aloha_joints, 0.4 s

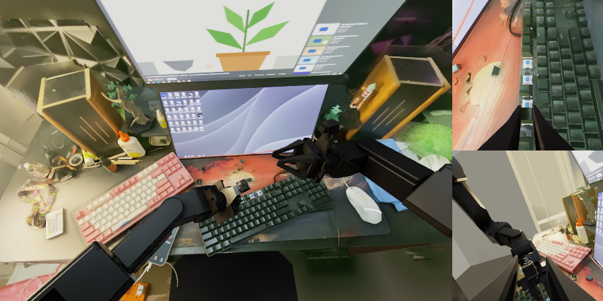R joints -26 35 49 -67 -44 78 -21, 440 -99 244, -7 98 21, 92 14 -37, 30. L joints 3 -17 -40 89 5 -29 -33, 403 -10 54, 29 -62 -72, -93 -37 -6, 13. Torso joints 0. Base. Camera 218 24 655, 51 0 -86, -1 -100 -1
[0.054, -0.297, -0.700, 1.547, 0.095, -0.509, -0.580, 0.13, -0.449, 0.619, 0.858, -1.175, -0.771, 1.359, -0.358, 0.30, 0.000, 0.000, 0.000, 0.000]

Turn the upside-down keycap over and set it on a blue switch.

[0.065, -0.276, -0.712, 1.518, 0.074, -0.501, -0.577, 0.12, -0.449, 0.619, 0.858, -1.175, -0.771, 1.358, -0.358, 0.32, 0.000, 0.000, 0.000, 0.000]
